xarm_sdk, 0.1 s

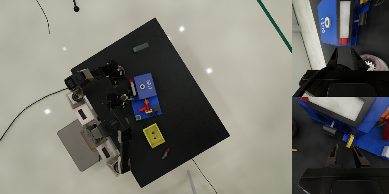R 281 108 49, 65 5 -76, 11 -99 3, 44. L 362 236 130, 46 -56 -69, -72 22 -66, 41. Camera 382 -31 1459, 3 5 -100, 85 -52 0
right.set_servo_cartesian([281.0, 108.1, 49.5, 178.1, -40.9, 7.5])
right.set_gripper_position(373)
left.set_servo_cartesian([361.9, 235.9, 129.7, -136.2, -17.7, -123.2])
left.set_gripper_position(348)

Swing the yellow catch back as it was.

right.set_servo_cartesian([276.1, 107.1, 48.6, 180.1, -40.1, 11.7])
right.set_gripper_position(358)
left.set_servo_cartesian([372.0, 222.8, 113.7, -136.2, -17.6, -123.5])
left.set_gripper_position(259)
